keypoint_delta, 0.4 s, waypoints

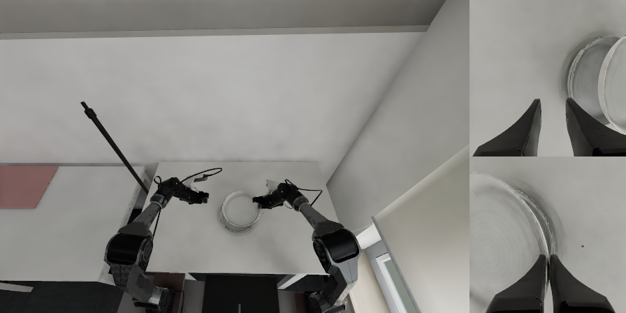R 107 830 397, -37 91 17, 93 37 3, 2. L -167 803 413, 40 90 18, 91 -39 -11, 22. Camera 921, -2 76 65, 100 2 0

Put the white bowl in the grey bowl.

R486495502500498501491495502 L500500500504498500496502501
